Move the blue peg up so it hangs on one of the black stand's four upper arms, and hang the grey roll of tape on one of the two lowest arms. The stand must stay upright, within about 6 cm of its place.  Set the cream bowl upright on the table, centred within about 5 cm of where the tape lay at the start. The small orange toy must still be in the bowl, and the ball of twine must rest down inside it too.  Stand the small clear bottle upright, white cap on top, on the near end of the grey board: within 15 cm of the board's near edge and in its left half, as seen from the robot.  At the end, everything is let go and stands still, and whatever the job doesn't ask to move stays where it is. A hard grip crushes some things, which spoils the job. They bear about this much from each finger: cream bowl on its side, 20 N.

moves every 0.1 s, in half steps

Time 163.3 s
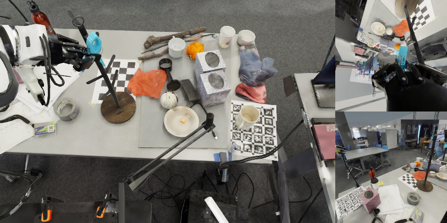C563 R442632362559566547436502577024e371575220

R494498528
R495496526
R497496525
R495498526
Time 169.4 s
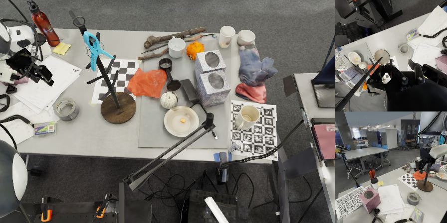C563 R383677366516599498406515531060e417579261

R457592526470486513500
R457598529467484513500e513592614
R457604529467482513500
R466582521472484509500
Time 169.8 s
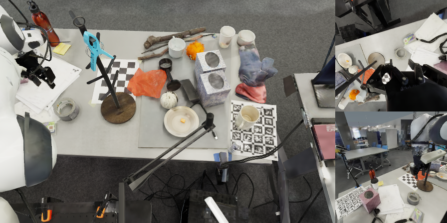C563 R377689370509599487404512525060e420589274

R468578520473484508500
R471574518473482508500
R469576519473482508500
R468584520473480508500
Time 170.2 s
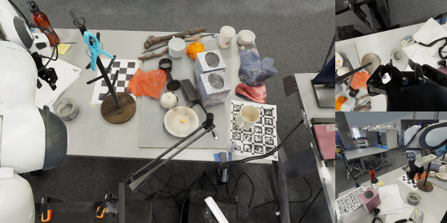C563 R374697373506597478402510519060e420600284

R466590521472480509500
R465592520472480509500
R465594520472480509500
R465594520472482509500
